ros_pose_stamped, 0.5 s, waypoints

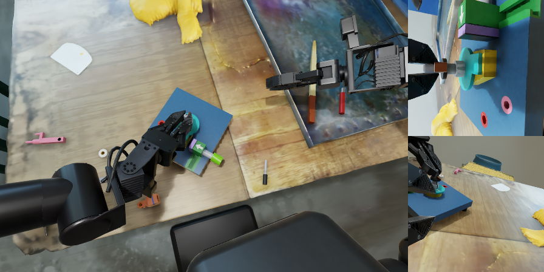R 442 -225 171, 31 82 -48, 18 -55 -82, 35. L 421 28 134, 66 -57 -49, 66 76 0, 13. Camera 170 38 709, 31 -8 -95, -25 -97 0
right_pose: {position: {x: 0.4422, y: -0.2249, z: 0.1707}, orientation: {x: -0.860, y: -0.002, z: -0.184, w: 0.475}}
right_gripper: {position: 0.0346}
left_pose: {position: {x: 0.4208, y: 0.0279, z: 0.1344}, orientation: {x: 0.302, y: 0.809, z: -0.177, w: 0.472}}
left_gripper: {position: 0.0130}

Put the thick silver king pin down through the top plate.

right_pose: {position: {x: 0.4422, y: -0.2249, z: 0.1706}, orientation: {x: -0.861, y: -0.002, z: -0.184, w: 0.475}}
right_gripper: {position: 0.0353}
left_pose: {position: {x: 0.4209, y: 0.0277, z: 0.1323}, orientation: {x: 0.303, y: 0.809, z: -0.176, w: 0.472}}
left_gripper: {position: 0.0000}
